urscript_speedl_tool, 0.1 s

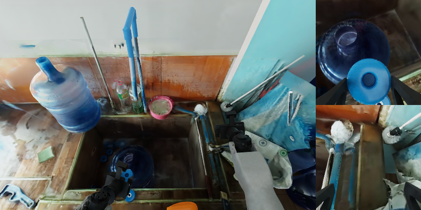R 349 726 423, 9 61 79, 99 -16 1, 89. L -158 767 180, 23 76 60, 93 0 -36, 56. Base. Camera 897, -1 79 61, 100 2 0

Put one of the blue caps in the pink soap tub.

speedl(in_tool([0.000, 0.000, 0.000, 0.00, 0.00, 0.00]), a=5) # right
rq_move(3) # right
speedl(in_tool([0.161, 0.084, 0.138, 0.30, 0.03, -0.27]), a=5) # left
rq_move(112) # left
set_base([0.000, 0.000, 0.00])
